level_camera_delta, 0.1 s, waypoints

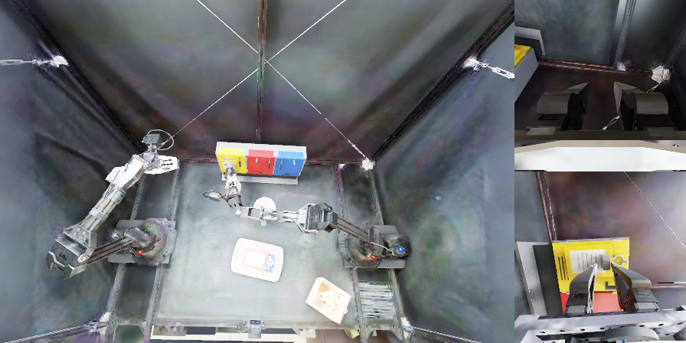R -116 948 484, -26 6 96, 0 -100 6, 28. L -359 864 437, 3 92 38, -100 6 -7, 30. Camera 1139, 1 90 44, 100 -1 0

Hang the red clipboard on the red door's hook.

R520510390481506522501 L500500500500500499501
